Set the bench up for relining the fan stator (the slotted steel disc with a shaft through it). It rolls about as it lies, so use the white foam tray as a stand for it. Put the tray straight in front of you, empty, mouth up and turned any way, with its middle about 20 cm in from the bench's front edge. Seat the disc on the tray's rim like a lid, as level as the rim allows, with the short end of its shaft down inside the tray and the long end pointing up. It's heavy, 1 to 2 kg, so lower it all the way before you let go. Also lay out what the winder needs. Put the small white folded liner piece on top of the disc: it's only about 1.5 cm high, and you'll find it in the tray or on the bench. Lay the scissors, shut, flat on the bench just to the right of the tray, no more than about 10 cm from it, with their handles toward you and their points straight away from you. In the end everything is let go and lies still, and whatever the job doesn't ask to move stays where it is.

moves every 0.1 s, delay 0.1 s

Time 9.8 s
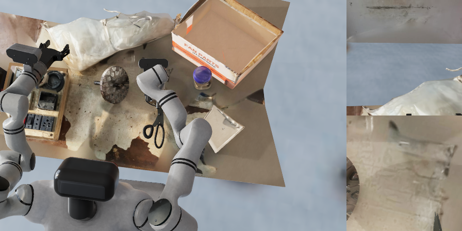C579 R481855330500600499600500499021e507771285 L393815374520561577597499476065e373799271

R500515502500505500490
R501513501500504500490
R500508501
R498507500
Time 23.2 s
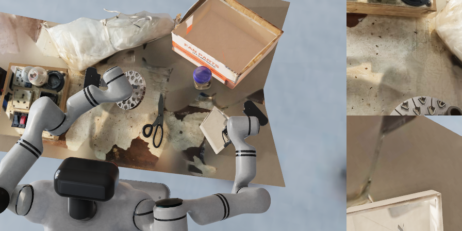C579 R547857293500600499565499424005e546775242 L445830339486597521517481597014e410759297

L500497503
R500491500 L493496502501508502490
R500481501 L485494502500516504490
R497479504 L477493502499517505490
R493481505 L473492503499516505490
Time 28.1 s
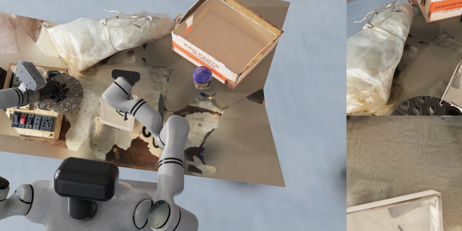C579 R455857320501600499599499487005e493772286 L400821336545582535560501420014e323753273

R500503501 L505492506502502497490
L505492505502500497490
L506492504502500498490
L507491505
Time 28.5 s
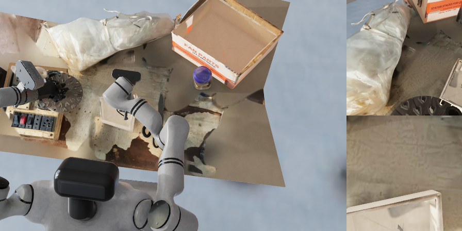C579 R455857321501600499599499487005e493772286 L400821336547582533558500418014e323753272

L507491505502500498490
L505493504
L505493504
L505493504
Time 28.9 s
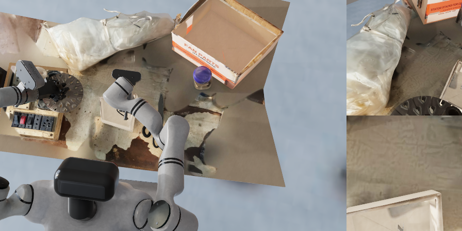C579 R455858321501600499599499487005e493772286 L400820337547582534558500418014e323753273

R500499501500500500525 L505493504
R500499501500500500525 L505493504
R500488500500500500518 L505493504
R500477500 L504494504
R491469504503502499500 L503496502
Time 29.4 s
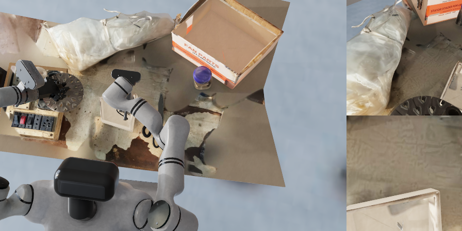C579 R455855320501600499599498487027e493771287 L401819337548581534558500418014e323753273

R484467505504505498500 L502498501
R480480505504505498500 L502498501
R482494503504505497500 L501498501
R485499501503504498500e484491502 L501498501
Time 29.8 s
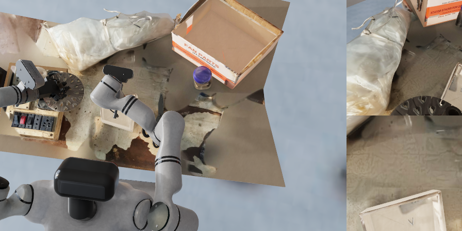C579 R450845322504600503598496479027e489766289 L401819337548581534558500418014e323753273

R487499502502502499500e488490503 L501498501
R490498503502502499500 L501498501
R492498502502503498500 L501498501
R492499501502502499500
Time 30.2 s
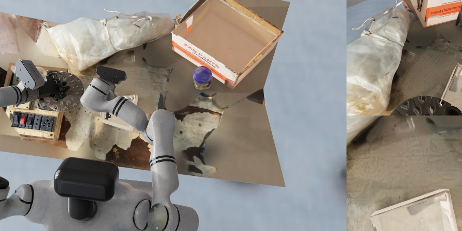C579 R445845322507600506597495475027e484764289 L401819337548581535558500418014e323753273

R492499502502502499500
R492500502
R494499501501501499500
R497499501e498493502
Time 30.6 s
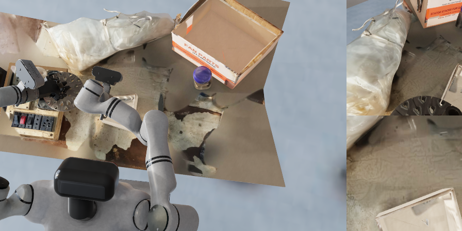C579 R442846323509599508596493472027e480763289 L401818337548580535558500418014e323753273

Re500493502
R499498502
R500498502
hold
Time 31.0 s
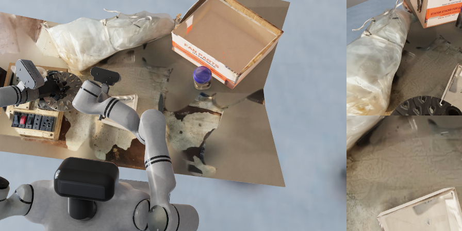C579 R442846323510599508596493472027e479762289 L401818338548580535558500418014e323753273

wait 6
R502513506
R504524510
R505525508500501500500
R502517505
R501515502
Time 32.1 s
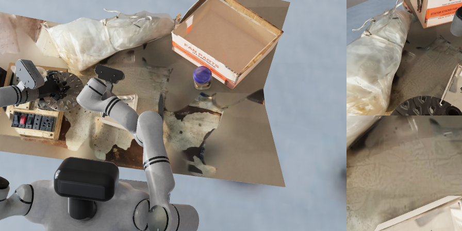C579 R443853327509599508595494471027e477764288 L401818338548580535558500418014e323753273

R499514500
R500513498
R500511499
R500510499e495498499
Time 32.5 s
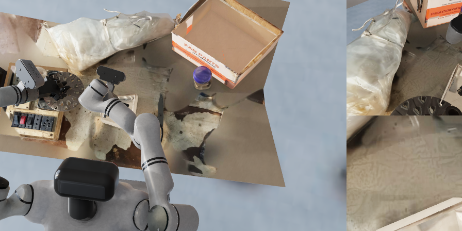C579 R443858327509599508595494470027e475765287 L401818338548580535558500418014e323753273

R500506499e497496500
R498504500
R501505502
R500507499
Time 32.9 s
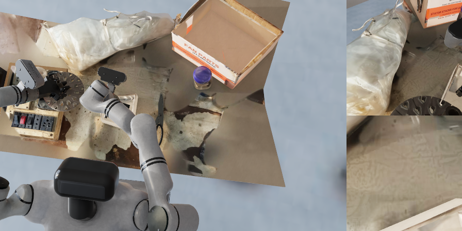C579 R444861327509599509595494470027e474765286 L401818338548580535558500418014e323753273

R499506498500499500492
R499504498500499500492
R500502499499500500481
R500501499500500500485
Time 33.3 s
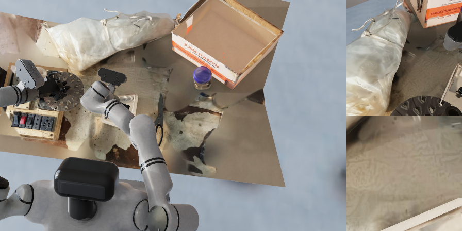C579 R444862327509599508595494470017e473766286 L401818338548580535558500418014e323753273

R498501499500499500493
Re498498500
hold
hold
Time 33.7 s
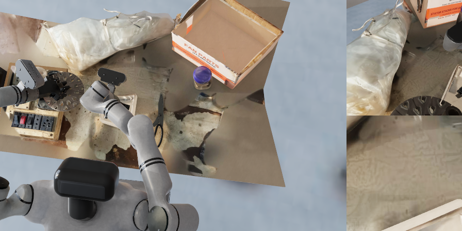C579 R443862327509599508596493471010e472765286 L401818338548580535558500418014e323753273

hold
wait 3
R499486499 L501501500
R499471498 L502501500
R501474501 L503501500
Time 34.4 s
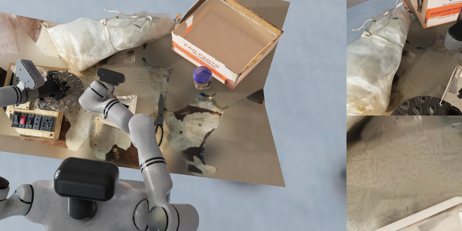C579 R443859326509599508596494471010e474763287 L401818338548580535558500419014e323753273

R502474501 L504501499500500499490
R500468498 L504502498
R500476500 L502503498
R511483492 L507504496499500499490
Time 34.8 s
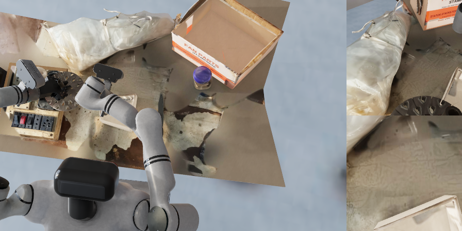C579 R443847326509599508596494471010e479758290 L402818338549580535558500419014e323753273

R519484481 L514505494
R518491489 L512505494
R519496488 L518505494499501498490
R523497479e531500501 L526507493
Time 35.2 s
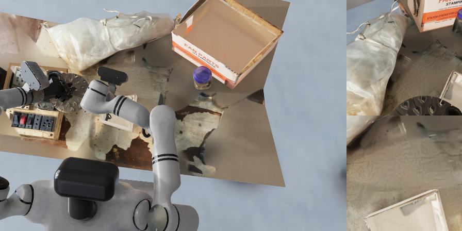C579 R448842321509599508596494471010e489757292 L406819337550579535559499419014e324755274

R527498479 L532506489499502497490
R527497480 L532505489500502497490
R527497478 L530508490499500498490
R526498479 L530507490
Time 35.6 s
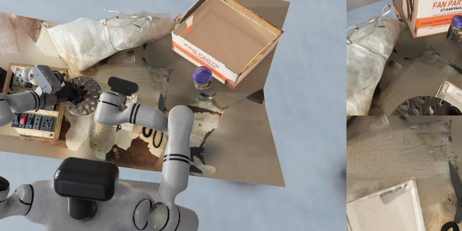C579 R457841311509599508596494471010e501757291 L418821334553577535560495420014e329760278

R526498479 L531506489499502498490
R528498478 L531507490500501498490e519523509
R527498480 L530507489499501498490e520523508
R515499489 L532509488499502497490
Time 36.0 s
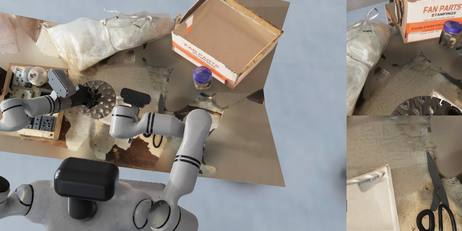C579 R467840302509599508596494471010e511758289 L430822331556576534560492420014e335767283

R505500498 L531511489
L524510491499501498490
L515513494
L508517497
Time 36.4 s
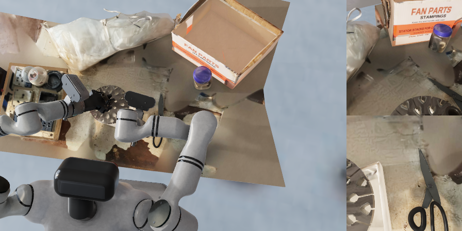C579 R470839300509599508596494471010e514758288 L440826327559574533558489420014e342774285

L505515496
L505512496
L504510497
L502510497
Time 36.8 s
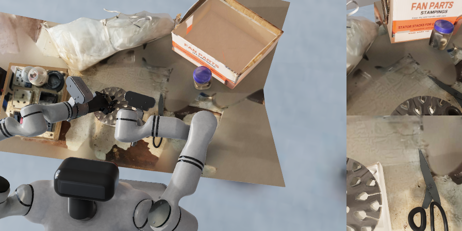C579 R470839300509599508596494471010e514758288 L442831327559574533559489420014e344778283

L502510496
L503509497
L502509497
L502508496
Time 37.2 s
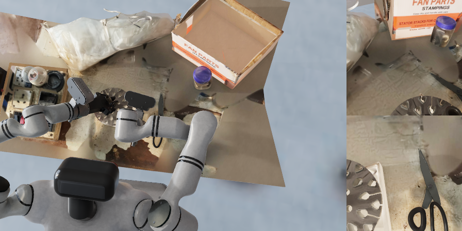C579 R470839300509599508596494471010e514758288 L441834328559574533559489420014e344779282

L503505496
L503502496
L503501497
L503501497
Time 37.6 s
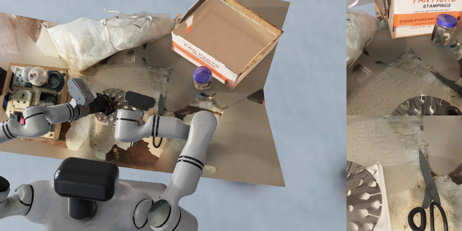C579 R470839300509599508596494471010e514758288 L441836328558574533559489420014e344780281

L503501496
L503501496
L503501496
L503501496
L504503494
L505504493
L504503495
L502504498
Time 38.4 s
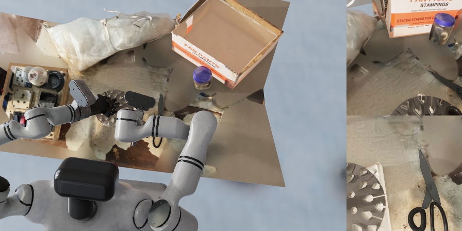C579 R470839300509599508596494471010e514758288 L442837326559574533558489419013e344781281

L500505499
L500506498
L501506499
L501506499
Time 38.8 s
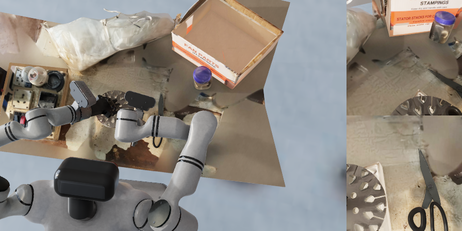C579 R470839300509599508596494471010e514758288 L442838326559574533558489420013e345781280

L501505499
L501505498
L501506498
L501506499
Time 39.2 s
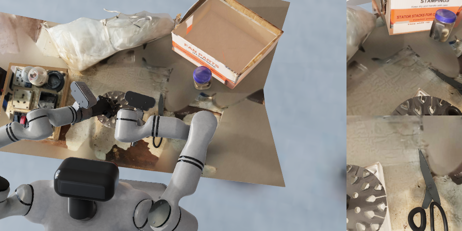C579 R470839300509599508596494471010e514758288 L442840326559574533558489420013e345782279

L500506499
L499508498
L500500500500500500490
L500500500
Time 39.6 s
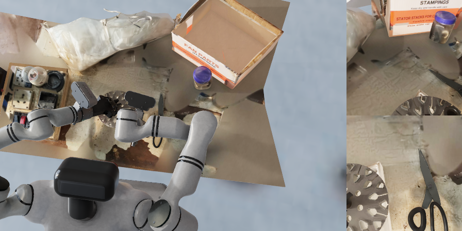C579 R470839300509599508596494471010e514758288 L443841327560573533558489419013e345783279

hold
hold
L498502501
L498502502
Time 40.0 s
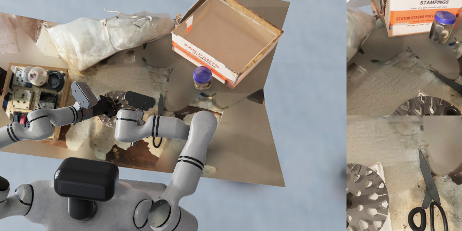C579 R470839300509599508596494471010e514758288 L443841327560573533558489419013e345783279

L498502501
L498502501
L498502501
L497502501
L497502501
L498502501
L498502501
L498502500
L497503500
R499500500500498500491 L497503501
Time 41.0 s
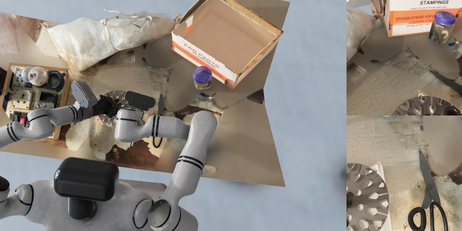C579 R470839300509599508596494471010e514758288 L444841327560573533558489419013e345783279

L497503500500500500536
R499500501500497500491 L497503500500500500536
R498500501500497500491 L492504497499499502528
R498499501500498500491 L488504495498499504510
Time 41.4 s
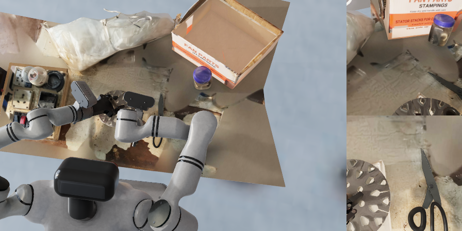C579 R470839300509599508597493475010e514758288 L444839327562571533557489419042e344782279

R495500503499496500491 L474503491497499507500
R492500504499494500491 L464500487495500510500
R493500502499496501491 L471503491496499508500
R489501504499494501491 L471500499498500507500
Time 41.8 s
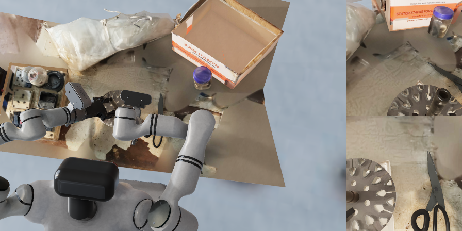C579 R468839302509599508598493481010e513757289 L437837323557576531558490419048e340778279

R484501508499491500491 L465495501499501507500
R480500509498489500491 L458493505499500508500
R486500505498493500491 L470499502499499506500
R486500505499494501491 L469498503499500506500
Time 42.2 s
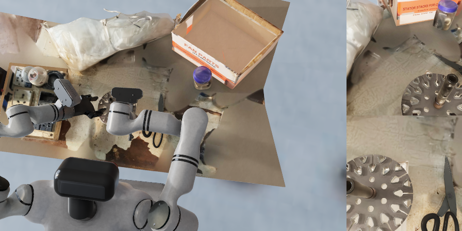C579 R463840305508599508600492494010e508756290 L427833324553580530557493418048e334769280

R483501507499490501491 L464494502498501507500
R480501509498489501491 L458492506499499507500e484477493
R486500505499493500491 L469497503499499506500e490487493
R485500505499494501491 L469498501498499506500
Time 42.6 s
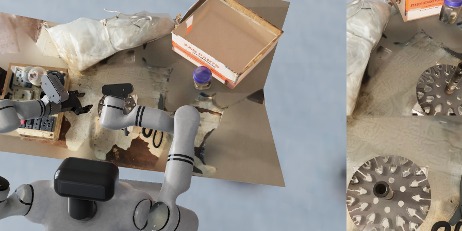C579 R458840309507600507599492507010e503756291 L416828327548582530556497417048e329761278

R482501507498490501491 L464494502498501507500
R481500508498490501491 L460493505498500507500
R485500505499493500491 L469497502498499505500
R484501506499493500491 L482502499498498504500
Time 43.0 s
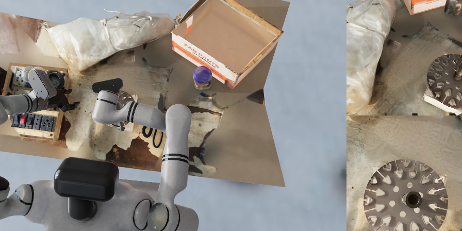C579 R452840312506600506598493520010e497755292 L405824329544585529554501416048e325754276

R482501507498490501491 L490505497498499503500
R483500506499491501491 L493505497
R486500505499494501491 L492505498
R491501502499497501491 L493505497
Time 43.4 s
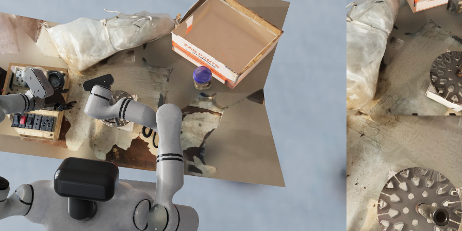C579 R447840315505600505594493533010e492754293 L403824329543586529554501416048e324753275

R494503501499498500491 L493505497
R495505502499497500491 L493505498
R495505502500497501491 L493505498
R496506502500497500491 L493505498
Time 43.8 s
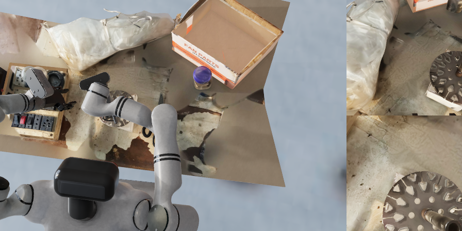C579 R445842317505600505593494537010e489755292 L403824329543586529554501416048e324753275

R496506503499497500491 L493505497
R495505503499497500491 L493505497
R496503501 L493505498
R497501499 L493505498
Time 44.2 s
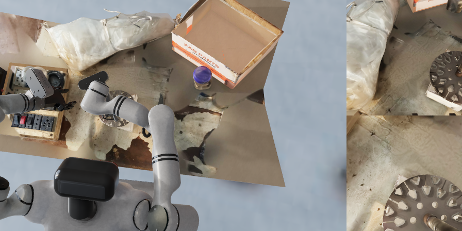C579 R444844318505600505591493541010e487755292 L403824329543586529554501416048e324753275

R498500499 L493505498
R498500499 L493505498
R498500499 L493505497
R498500499 L493505497
R498500499 L495504498
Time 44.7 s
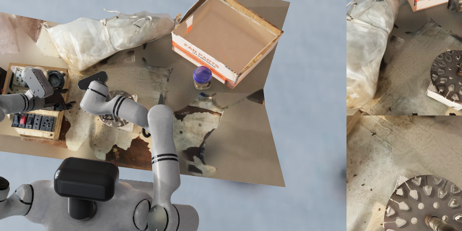C579 R444844318505600504591494541010e487755292 L403824329542586529555501416048e324752275

L495504498
L495504498
L495504498
L495504498
L495504497
L497503498
L497503498
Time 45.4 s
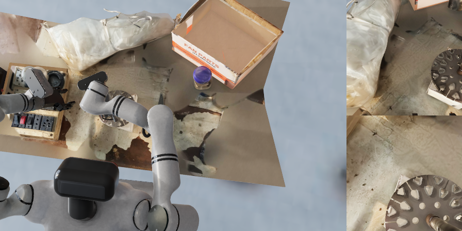C579 R443844318505600504591494541010e486755292 L402824329542586528555501416048e324752275

L497503498
L497503498
L498503498
L498503498
L498502498
L498502498
L498502498
L498502499
L498502499
L499502499
L499502499
L499502499
R500503500 L499502499
R500506500 L499502499
R501505500 L499502498
R502506501 L499501498
R502507502
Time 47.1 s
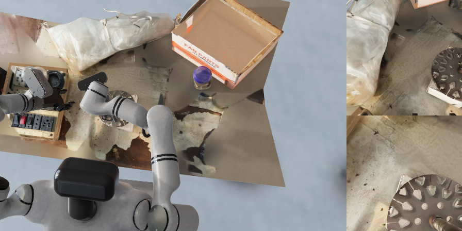C579 R443845318504600504591495541010e486756292 L402824328541587528555501416048e324752275

R502506501
R502503500
R502501500
hold
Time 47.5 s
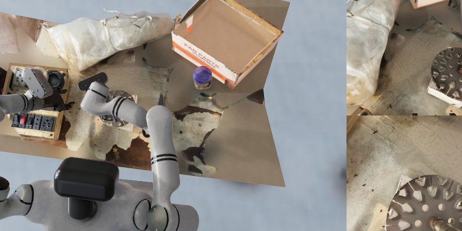C579 R443847318504600504591494541010e486757292 L401825328541587528555501416048e324752275

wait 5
R500500500500500500519
R500500500500500500519
R500499500500500500515
hold
R502487498
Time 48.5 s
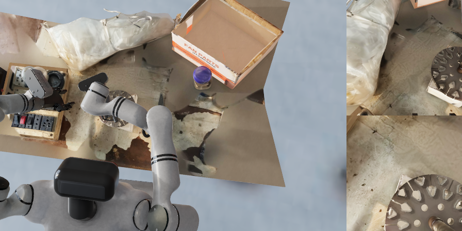C579 R443847318505600504591494541027e486757292 L401825328541587528555501416048e324752275

R503475495
R513469488
R523469480
R532470476500501500508
